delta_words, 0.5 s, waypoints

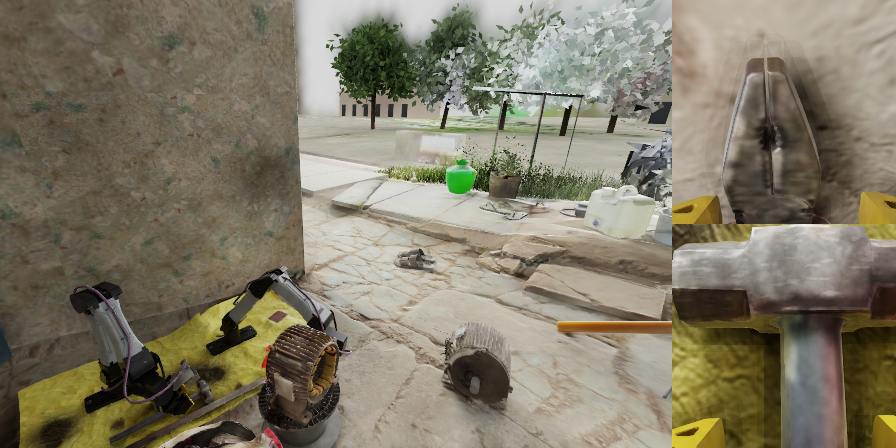R -500 922 808, 44 79 43, 66 4 -75, 51. L -103 931 917, -25 96 -12, 19 -7 -98, 48. Camera 948, 0 34 94, 100 0 0

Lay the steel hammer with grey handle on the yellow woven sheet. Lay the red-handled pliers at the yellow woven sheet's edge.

R right 4 near 4 tipnear 1 cw 1 tipright 1 close 1 L left 3 down 10 away 5 tipaway 1 close 1
